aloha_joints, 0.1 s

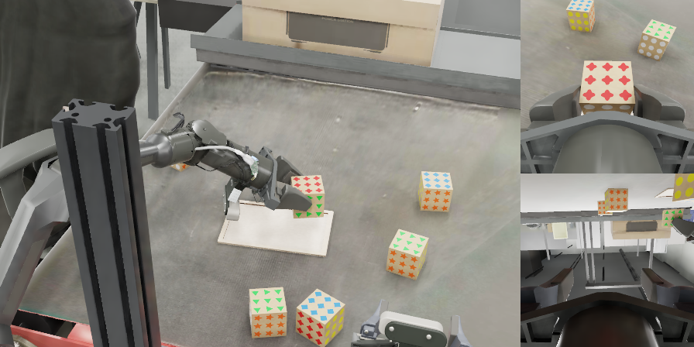R joints 0 1 2 0 4 2, 189 -296 150, 100 2 -5, -2 100 3, 86. L joints -23 133 -112 -60 45 -99, 496 -57 92, 29 -79 -54, -94 -35 1, 55. Camera -548 -284 913, 77 23 -59, 28 -96 0
[-0.405, 2.319, -1.953, -1.047, 0.788, -1.734, 0.64, 0.007, 0.015, 0.037, -0.006, 0.068, 0.038, 1.00]

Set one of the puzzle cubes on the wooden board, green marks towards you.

[-0.359, 2.506, -2.254, -0.993, 1.053, -1.723, 0.16, 0.014, 0.176, -0.029, -0.007, 0.072, 0.037, 1.00]
